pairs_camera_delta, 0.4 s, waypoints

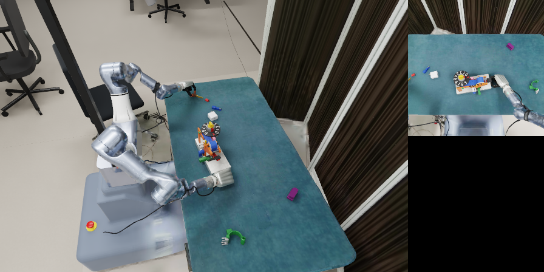R 79 203 1324, -30 -23 93, 93 -27 23, 0, tips -16 102 94, -37 108 127, -34 77 77, -48 82 64, -65 80 58. L -69 -284 1724, 56 67 48, 36 -72 59, 14, tips -6 102 109, 12 112 144, 13 82 71, 32 78 72, 49 80 66. Camera 1142, -1 -67 -75

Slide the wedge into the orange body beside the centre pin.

R: position x=-6 y=-6 z=+5 rotation rx=+0.5 ry=-0.8 rz=-0.5 grip=-1 thumb thumb_x=+0 thumb_y=+0 thumb_z=+1 index index_x=+0 index_y=-1 index_z=+0 middle middle_x=+0 middle_y=+0 middle_z=+0 | L: position x=+11 y=+44 z=-45 rotation rx=-1.4 ry=+7.4 rz=+6.9 grip=-14 thumb thumb_x=+0 thumb_y=+0 thumb_z=+0
